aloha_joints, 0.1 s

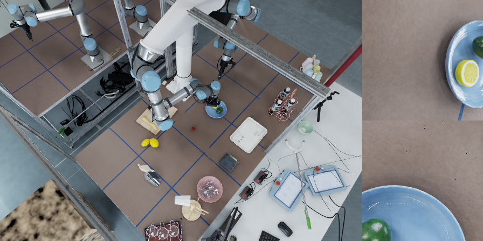R joints 26 -47 100 -102 107 128, 369 -47 120, 0 0 -100, -85 -52 0, 67. L joints -16 -86 -126 -135 -94 -103, 254 204 182, 18 -51 -84, 29 -79 54, 51. Camera 901 -1022 1939, -31 33 -89, 74 68 0
[-0.276, -1.500, -2.206, -2.360, -1.643, -1.796, 0.58, 0.445, -0.819, 1.739, -1.773, 1.863, 2.237, 0.76]

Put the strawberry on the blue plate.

[-0.276, -1.500, -2.206, -2.360, -1.643, -1.796, 0.58, 0.512, -1.051, 1.936, -1.754, 1.911, 2.501, 0.69]
